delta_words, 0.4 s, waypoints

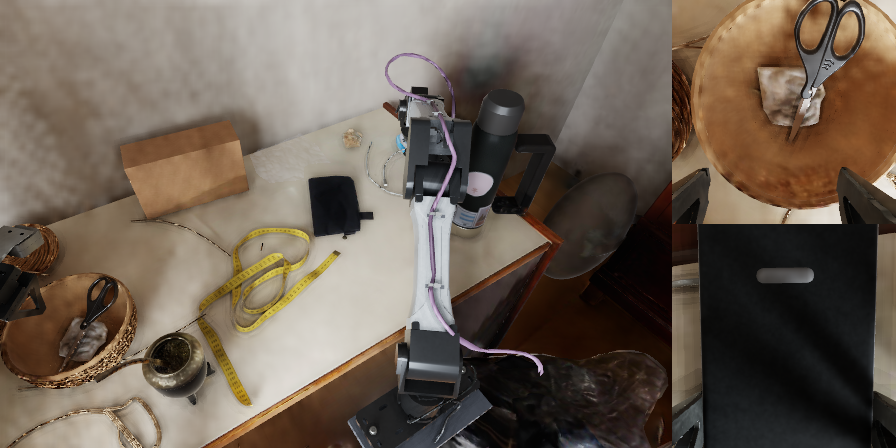R 249 694 799, 42 89 20, 40 1 -92, 81. L -472 549 339, 7 97 22, 97 -1 -23, 66. Camera 712, 0 74 67, 100 -1 0

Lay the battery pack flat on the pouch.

R left 1 down 1 away 1 tipaway 1 close 41 L right 0 tipaway 0 close 1
